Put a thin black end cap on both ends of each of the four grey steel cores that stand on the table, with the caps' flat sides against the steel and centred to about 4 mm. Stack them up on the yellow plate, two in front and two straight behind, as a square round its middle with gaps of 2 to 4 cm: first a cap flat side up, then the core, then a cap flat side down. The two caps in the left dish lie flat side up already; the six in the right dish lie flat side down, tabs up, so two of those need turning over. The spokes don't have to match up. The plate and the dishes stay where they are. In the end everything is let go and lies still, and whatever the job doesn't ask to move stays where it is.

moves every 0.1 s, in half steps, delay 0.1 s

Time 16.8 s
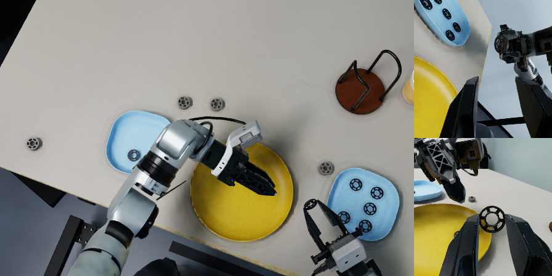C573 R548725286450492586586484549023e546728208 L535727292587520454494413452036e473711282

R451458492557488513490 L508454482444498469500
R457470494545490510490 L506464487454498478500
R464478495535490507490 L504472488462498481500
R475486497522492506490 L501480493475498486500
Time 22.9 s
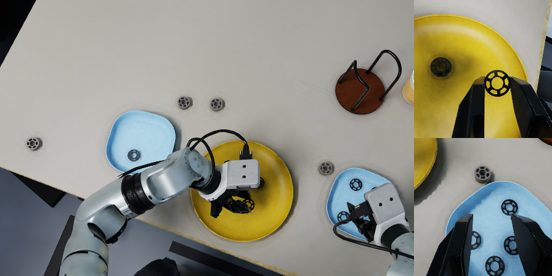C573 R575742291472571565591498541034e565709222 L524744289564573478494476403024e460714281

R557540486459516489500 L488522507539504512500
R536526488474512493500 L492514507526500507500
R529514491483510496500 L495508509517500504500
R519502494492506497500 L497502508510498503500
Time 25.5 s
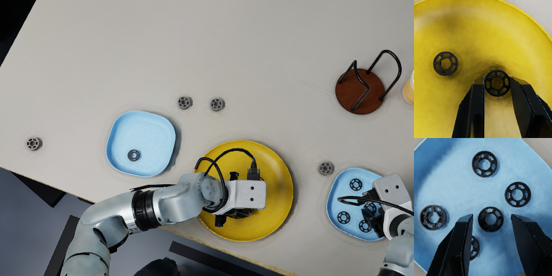C573 R584755289483587547594501533034e564706233 L525754290558582496493500400024e461717278

R496508500 L503506497
R496508500 L503502497
R496508500 L502502495
R496506500 L503502497
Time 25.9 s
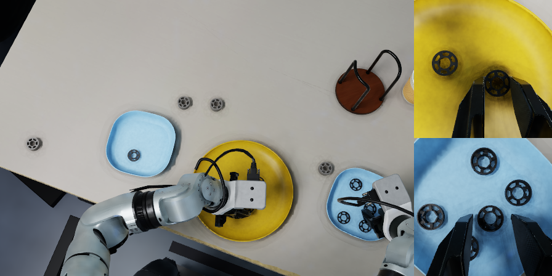C573 R584755289483587547594501533034e563706233 L525755290558582496493500400024e461717278

R497504499 L502502495
R497504499
hold
hold
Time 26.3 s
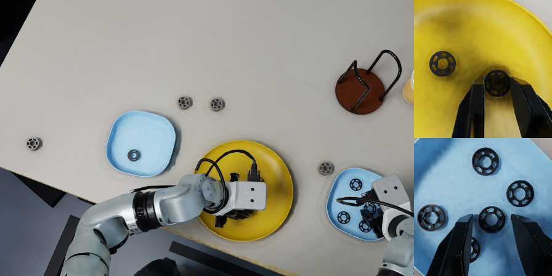C573 R584756289483587547594501533034e563706234 L525756289557582495493499400024e461718277

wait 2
R500500500500500500481 L500500500500500500514
R500500500500500500481 L500500500500500500514
R500500500500500500490 L500500500500500500509
R500500500500500500493 L500500500
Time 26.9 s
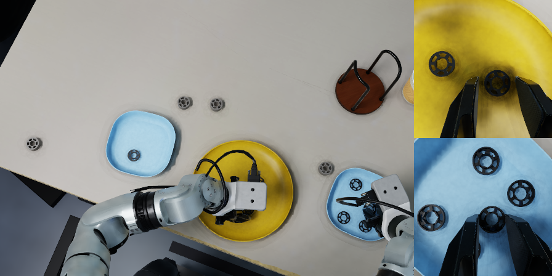C573 R584756289483587547594501533023e563706233 L525756289557582495493499400036e461718278

R500500500500500500493
R500500500500500500493
hold
R500492500 L500492500
R500482500 L500484500
R500468500 L502472499
R501460497 L502464499
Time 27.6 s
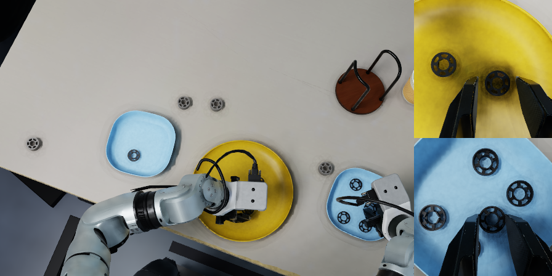C573 R584755289483587546594501533023e564706233 L525754289557582496492501400036e462717278

R490452496512498504490 L502454499485498495500
R476444495523494508490 L505450496473496492500
R457436494542490513490 L508448499455492486500
R444428499556488516490 L507448501443490482500
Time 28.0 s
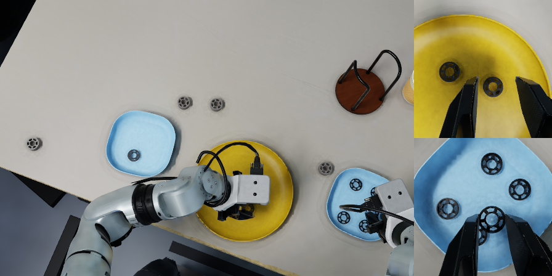C573 R582749286480584551594501534023e565707226 L527746289560579489493492401036e463715280

R432420502572486518490 L511446500430488477500
R427408506583486518490 L514442498424488473500
R421402506589486518490 L517438500417488471500
R418400505592484519490 L519436499412488469500
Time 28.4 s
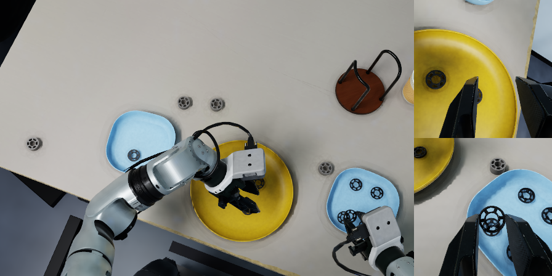C573 R568741283465556575591500542023e561715210 L528738289570562465496454411036e465712282

R419404503591484517490 L517434500412486469500
R420414500587486517490 L517436500412486469500
R421424497580486515490 L515436500419488470500
R422432495575486515490 L513440501423488471500
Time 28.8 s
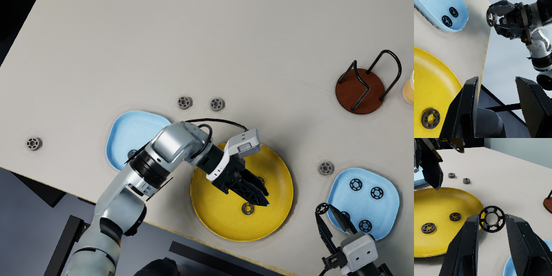C573 R553727285454507589588489546023e549725205 L532728288582526448491417445036e468711283

R431448496564488513490 L511446500431490474500
R434460497555488512490 L511450500439490477500
R448468500542490509490 L507458501452492483500
R454476499533490508490 L505462502463494483500
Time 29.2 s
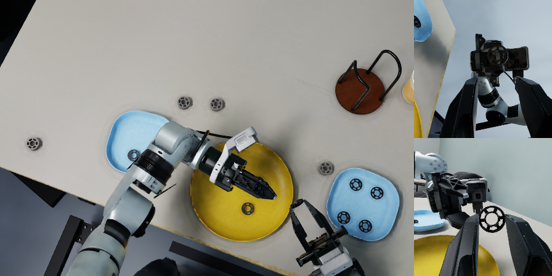C573 R541718285449470581586479546023e539731209 L534720288586495450482404480036e471711282

R470486499522494506490 L503476503474496489500
R478492500513496506490 L503484501482498492500
R487496499506496504490 L500488500489500494500
R490498497 L500488500493500494500e491494506
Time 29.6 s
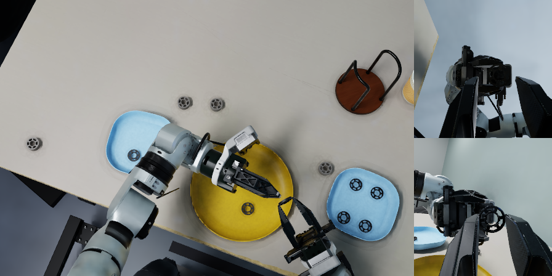C573 R536716285448459575586475545023e536732213 L535718288587484454478403493036e472711282

R493498499 L500490500e491494506
R493498499 L499492498
R493498499 L502492499
R493500499 L500492500
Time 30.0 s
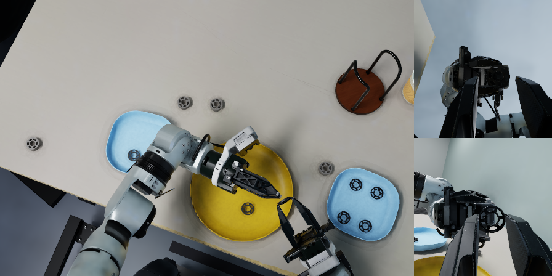C573 R536715285448458574585476546023e536732213 L535717288587482454477403495036e472711282

R495500498 L498494501
hold
hold
hold
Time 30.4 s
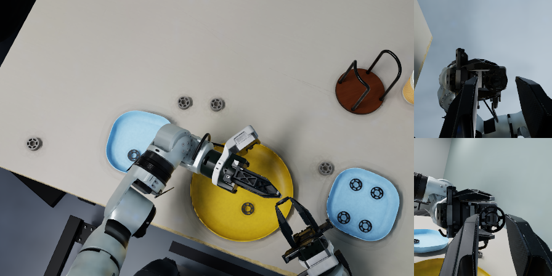C573 R535715285448457574585476547023e535732213 L535716288587481454476403495036e472711282

hold
R497500503
R494500507
R492502512
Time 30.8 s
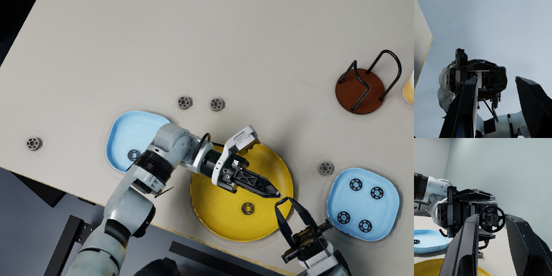C573 R535715285448457574585476547023e535732213 L535716288587481454476403495036e471711282

R489502515
R491502515
R494502511
R497502508
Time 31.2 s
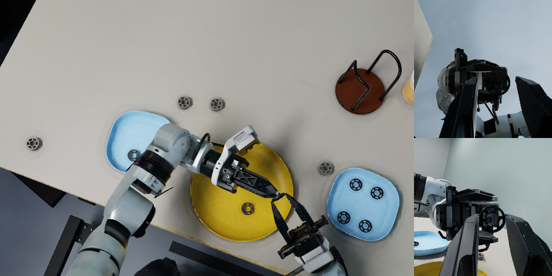C573 R534715287448457574585477547023e535733215 L535716288587481454476403495036e471711282

R498500505
R500500504
hold
hold
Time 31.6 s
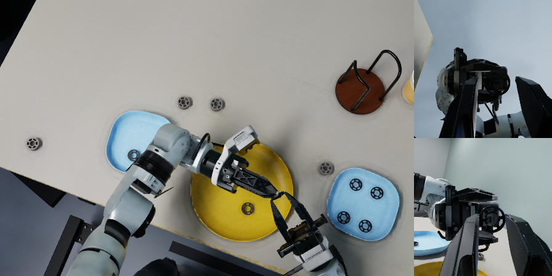C573 R533716288448457574585477547023e535733215 L535716288587481454476403495036e471711282

hold
hold
hold
L500500500500500500481
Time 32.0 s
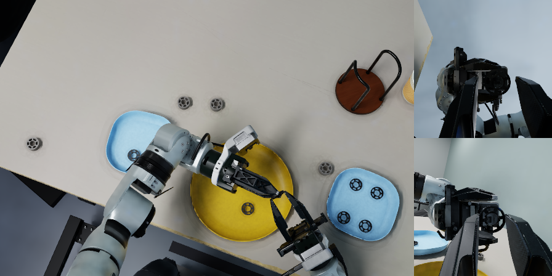C573 R533716288448457574585476547023e535733215 L535716288587481454476403495036e471711282

L500500500500500500481
L500500500500500500489
L500500500500500500494
L500500500500500500494
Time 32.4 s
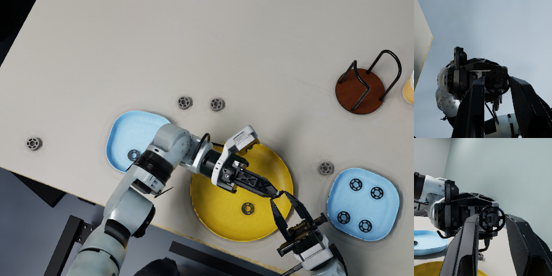C573 R533716288448457574585476547023e535733215 L535716288587481454476403495024e471711282

L500500500500500500494
R500500500500500500514 L502500499500500500504
R500500500500500500513
R500500500500500500508
hold
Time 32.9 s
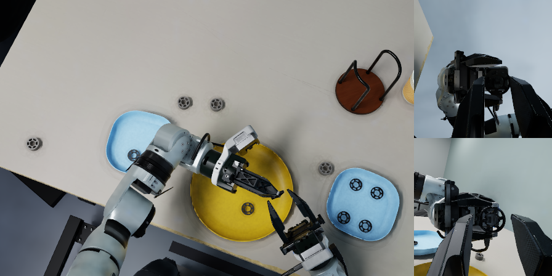C573 R533716288448457574585476547034e535733215 L535716288587481454476403495024e471711282

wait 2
R502500495 L501500502
R503500490 L499500503
R511504489492502497500 L494506507508500503500
R519508488487502494500 L490512513518502508500
R532520500472506490500 L482526520535502518500
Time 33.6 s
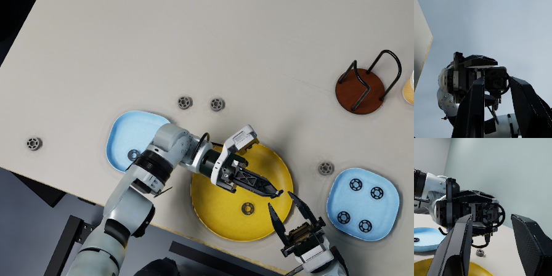C573 R534717287447460575585476547034e536732214 L534716289587482454476403493024e471710283

R539530510458508487500 L477538524548502524500
R543544526442510480500 L470550527564504530500
R547550535433512478500 L467556531574504533500
R550558544426514476505 L463562532582504538500
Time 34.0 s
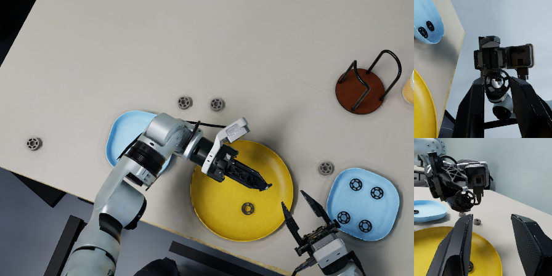C573 R541723290448488585585481549034e543729211 L530723293587508451489407465024e467708285

R550562549421516476505 L464564534585506539500
R551568551419516477500 L462564535585506539500
R552570548419516477500 L461564537585504539500
R553574541422518478500 L463558537582504536500
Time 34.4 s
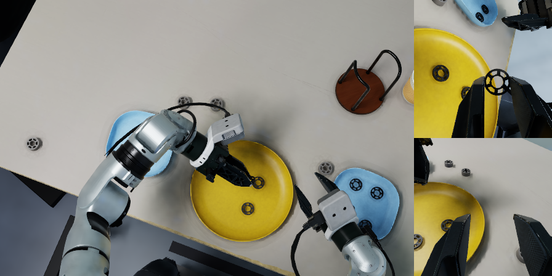C573 R549732300456535583586489550039e554722219 L523734298579549463506434425024e461707286

R555576534422518478500 L466552538578504533500
R550568527432516480500 L469546536570502530500
R548562524439516482500 L472540533564500526500
R538552515452514487500 L477530529552500522500
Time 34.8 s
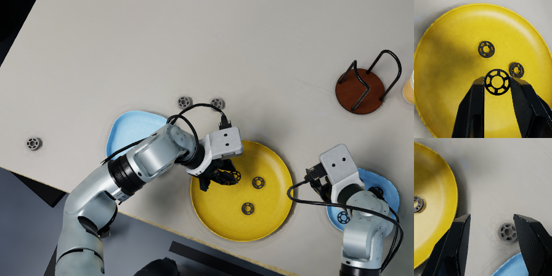C573 R556742308470571563589497546039e558711236 L518744303566574488512473404024e456709284

R534542510461512488500 L479524528542500518500
R528526504474508493500 L484516524529498512500
R520514502485506495500 L487510520520498507500
R515504500493504499500 L492502516512496504500
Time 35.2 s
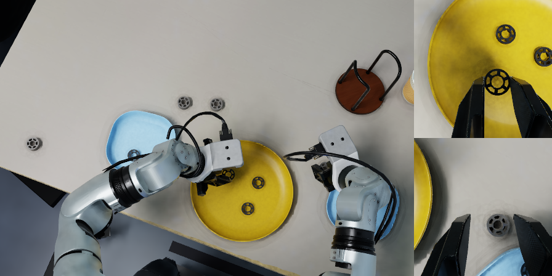C573 R561749310477585548591501542039e555704248 L515749305559581502512494401024e455711282

R507496501 L493500514508496503500
R504490505 L493500514505496502500
R502488506 L494500511
R502490506 L496498512
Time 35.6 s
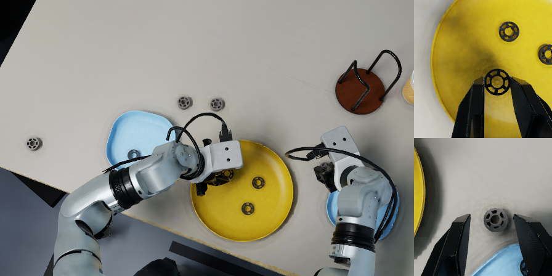C573 R562750309478586545591502541039e554703249 L515749306558581505512497401024e454711282

R502490506 L496498510
R502492504 L497498508
R503496501 L498498505
L497500503
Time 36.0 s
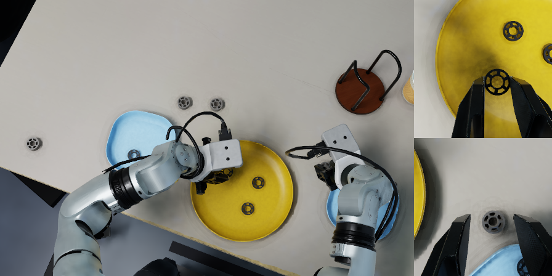C573 R562749310478586546591501541039e554702249 L515749307557582506513499401024e454711282

hold
hold
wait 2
R500506500 L505502502
R500512500 L510502503
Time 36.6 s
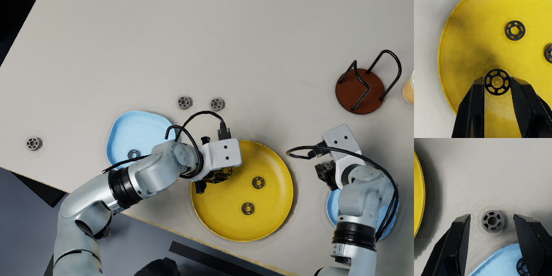C573 R562749310478586546591501541039e554702249 L514749307557582507513499401024e454711282

R500524500 L516512502
R496534500 L522522500
R497536499 L520530501
R499536498 L515532500
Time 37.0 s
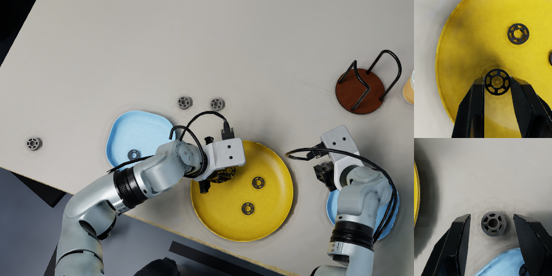C573 R562752310478586546591501541039e553703250 L516751308557582507514498401024e456712282

R499528498 L510528498
R498518501 L506522498
R499506503 L505512496
R498504501 L504506494
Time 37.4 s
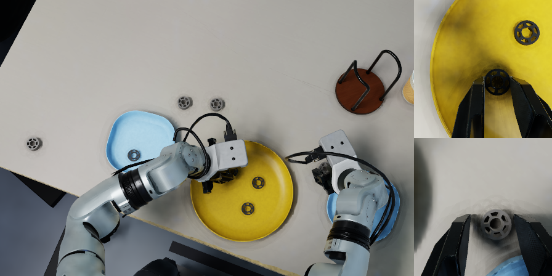C573 R562756310478586546591502541039e551704251 L517755308557582507514499401024e457713281

L506502493
L506502493
L506502493
L504502494
L502502495
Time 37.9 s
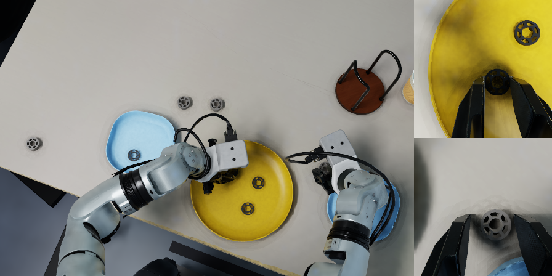C573 R562756310478586546591502541039e551703251 L518756308558581508514499401024e458714281

L503502497
L501502497
hold
hold
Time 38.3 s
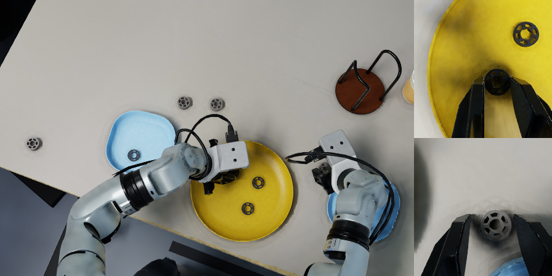C573 R562757310478586546591501541039e551704251 L518756308558581508514500401024e458714281

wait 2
R500500500500500500477 L499500498500500500514
R500500500500500500477 L499500498500500500514
R500500500500500500489 L498502501500500500509
R500500500500500500492 L498502501
